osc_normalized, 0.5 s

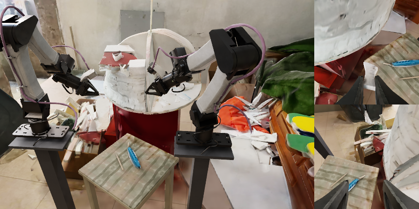R 200 -94 716, 23 81 -55, 96 -27 1, 41. L 267 175 654, 27 -74 -61, -92 -39 6, 13. Camera -647 -187 1158, 85 6 -52, 7 -100 0

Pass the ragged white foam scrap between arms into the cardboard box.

[0.225, -0.221, -0.075, -0.077, 0.020, -0.238, -0.21, 0.288, 0.232, -0.255, 0.047, 0.018, 0.365, 1.00]
